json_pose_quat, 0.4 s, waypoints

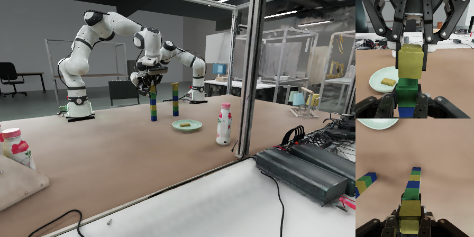R 335 -117 224, -31 9 -95, 0 -100 -9, 32. L 325 -111 172, 96 0 -29, 0 -100 0, 32. Camera 1441 -610 386, -81 51 -29, 53 85 0
{"right": {"position": [0.335, -0.117, 0.224], "rotation": [0.045, -0.987, -0.006, 0.155], "gripper": 0.032}, "left": {"position": [0.325, -0.111, 0.172], "rotation": [0.001, -0.803, -0.001, -0.596], "gripper": 0.032}}

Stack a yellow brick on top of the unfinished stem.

{"right": {"position": [0.332, -0.117, 0.216], "rotation": [0.051, -0.986, -0.005, 0.157], "gripper": 0.000}, "left": {"position": [0.324, -0.110, 0.169], "rotation": [-0.001, -0.805, -0.002, -0.594], "gripper": 0.000}}
